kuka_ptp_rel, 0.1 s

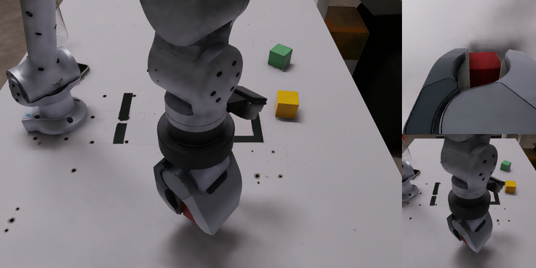R joints -42 115 -84 59 1 -1, 279 -244 51, -1 1 -100, 76 -65 -1, 47. Camera 274 -511 473, 2 69 -72, 100 -2 0

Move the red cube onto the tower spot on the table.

PTP_REL {A1 1.32, A2 -0.90, A3 -1.44, A4 2.40, A5 0.00, A6 1.35}
GRIP(31.1)
